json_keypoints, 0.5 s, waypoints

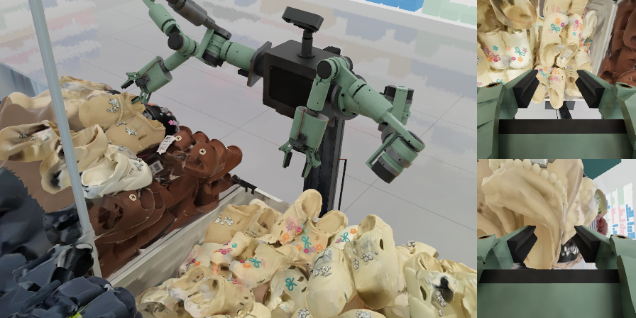R 453 -444 1329, 39 -68 -62, -9 -70 71, 54. L 388 289 1301, 19 -10 -98, 13 -98 13, 55. Camera 1489 1050 2248, -61 -55 -56, -67 74 0
{"right": {"points": [406.6, -362.7, 1404.0, 456.4, -418.0, 1302.7, 449.9, -470.1, 1355.3]}, "left": {"points": [365.3, 301.4, 1418.6, 392.8, 252.1, 1306.3, 382.8, 326.2, 1296.6]}}

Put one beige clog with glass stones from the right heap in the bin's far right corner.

{"right": {"points": [410.9, -373.3, 1393.4, 460.6, -427.9, 1291.5, 454.0, -481.3, 1345.2]}, "left": {"points": [364.5, 300.4, 1416.5, 392.1, 251.3, 1303.9, 381.8, 325.7, 1294.4]}}
